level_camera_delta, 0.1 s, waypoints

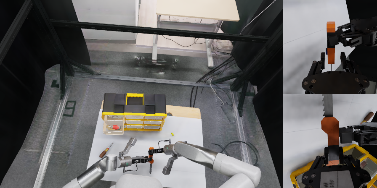R 94 1215 251, -59 80 8, -80 -57 -16, 21. L 67 1219 211, 82 54 20, 58 -75 -32, 34. Camera 1346, 2 87 49, 100 -2 0

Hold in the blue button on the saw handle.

R500500500500500500479 L504504502499498500501
